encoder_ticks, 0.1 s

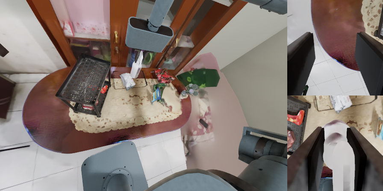R joints 67 70 -21 -85 108 79 74, 649 -231 435, 14 -3 -99, -25 -97 0, 21. L joints -49 72 6 -62 -99 91 -14, 785 286 384, 0 0 -100, -48 -87 0, 42. Base. Head -27 68. Camera 339 -22 785, 30 -40 -87, -34 -89 29
2811,2846,1805,1080,3282,2949,2892,21,1489,2866,2121,1346,920,3084,1886,42,0,0,2048,1736,2823

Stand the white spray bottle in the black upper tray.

2794,2921,1835,1181,3292,2977,2832,0,1489,2866,2121,1346,920,3084,1886,42,0,0,2048,1738,2823
